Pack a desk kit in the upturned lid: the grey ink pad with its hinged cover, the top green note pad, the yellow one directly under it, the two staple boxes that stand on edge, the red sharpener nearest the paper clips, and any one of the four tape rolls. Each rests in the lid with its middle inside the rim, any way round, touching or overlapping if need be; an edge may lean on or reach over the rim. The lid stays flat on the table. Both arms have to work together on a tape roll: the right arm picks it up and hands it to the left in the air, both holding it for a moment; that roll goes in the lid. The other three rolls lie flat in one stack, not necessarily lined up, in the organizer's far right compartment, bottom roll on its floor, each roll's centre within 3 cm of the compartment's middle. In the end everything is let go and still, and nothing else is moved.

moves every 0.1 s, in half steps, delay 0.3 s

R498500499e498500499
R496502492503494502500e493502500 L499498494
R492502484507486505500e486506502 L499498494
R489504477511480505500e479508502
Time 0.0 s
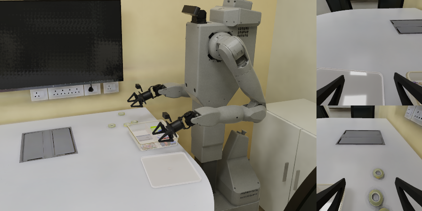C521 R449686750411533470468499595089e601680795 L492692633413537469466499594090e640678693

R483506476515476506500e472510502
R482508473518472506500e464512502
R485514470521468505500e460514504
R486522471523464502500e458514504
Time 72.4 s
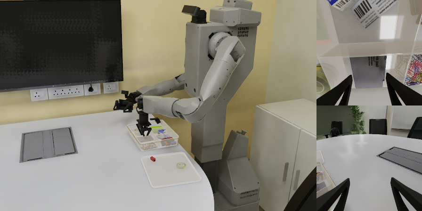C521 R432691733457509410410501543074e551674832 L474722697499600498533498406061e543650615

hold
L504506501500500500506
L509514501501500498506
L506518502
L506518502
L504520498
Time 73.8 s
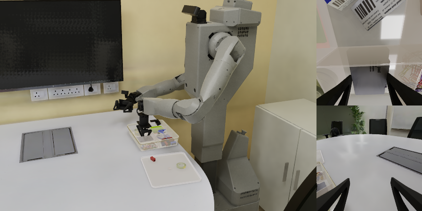C521 R432691733457509410410501543074e551674832 L474725698498600499533499406062e543651616

L502506501
L502504501
L502504501500500500486
L502504501500500500486
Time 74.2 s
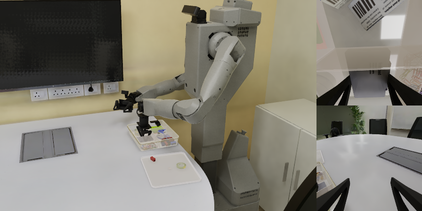C521 R432691733457509410410501543074e551674832 L474727697498600498533499406062e543652616

L502504501500500500488
L503504500500500500488
L503502500500500500488
hold
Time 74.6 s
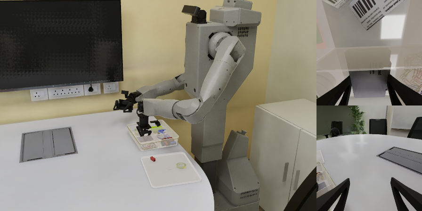C521 R432691733457509410410501543074e551674832 L474727697498600498533499406061e543652616

L503504500
L503504500
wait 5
L494492498
L485480494
L483456493
L483436496
L482418497
L483412496
L500432468499496502490
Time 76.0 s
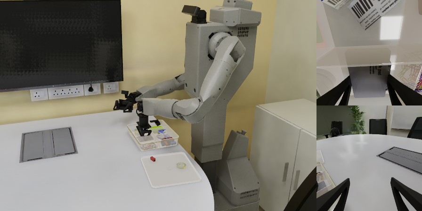C521 R432691733457509410410501543074e551674832 L474724697500600498533498406061e543651616

L514452446
L526478423498494499490e535460437
L527492416498492499490e541460436
L526494418497492500490
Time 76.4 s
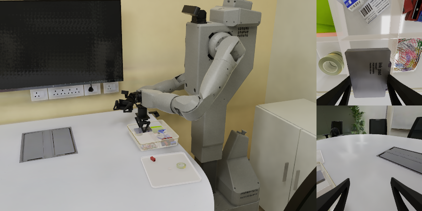C521 R432691733457509410410501543074e551674832 L473710696498600499533500405061e542646612

L524488421499494502490
L526488425500494503490
L527492421499494502490
L528494419497494500490
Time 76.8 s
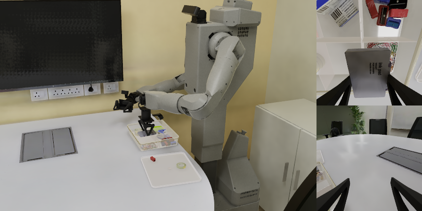C521 R432691733457509410410501543074e551674832 L479710682500600498536498407061e550640601

L530496423498494499490
L529494425
L530492423499494502490
L530492423499494502490
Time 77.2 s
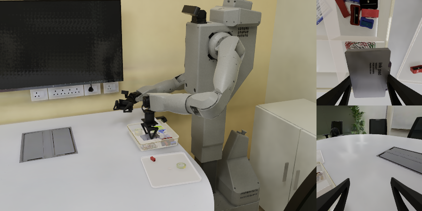C521 R432691733457509410410501543074e551674832 L485709668500600498540498408061e560636593

L531494422500494500490
L530494423498494499490
L530494423497494500490
L530492426499494502490
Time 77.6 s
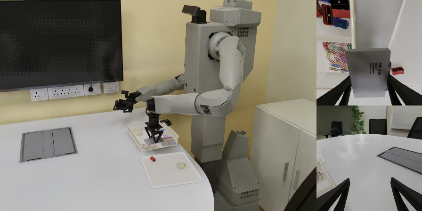C521 R432691733457509410410501543074e551674832 L490709655499600499543499410061e571631586

L532492424500494500490
L531494422498494499490e563476481
L530494423497494500490e562478485
L533498425500494500490
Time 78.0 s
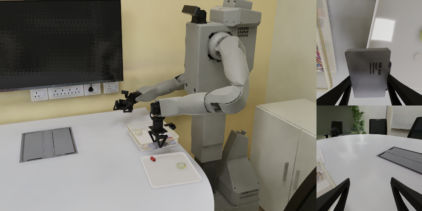C521 R432691733457509410410501543074e551674832 L496709641500600499546499411061e581625581

L539500425498494499490
L536496422498494499490
L531494422497494500490
L531494422497494500490
